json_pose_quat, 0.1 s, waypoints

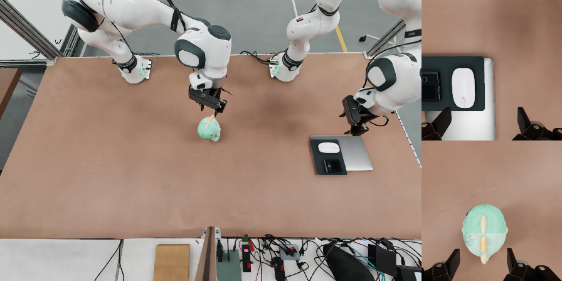R 436 7 256, 20 -11 -97, -43 -90 2, 68. L 481 667 194, -2 2 -100, -100 0 2, 89. Camera 824 28 935, -34 -2 -94, 0 100 -2
{"right": {"position": [0.436, 0.007, 0.256], "rotation": [0.033, 0.969, -0.218, 0.108], "gripper": 0.068}, "left": {"position": [0.481, 0.667, 0.194], "rotation": [0.001, -0.706, 0.708, 0.012], "gripper": 0.089}}

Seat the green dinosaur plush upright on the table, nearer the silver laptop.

{"right": {"position": [0.412, -0.034, 0.313], "rotation": [0.035, 0.967, -0.223, 0.113], "gripper": 0.089}, "left": {"gripper": 0.090}}
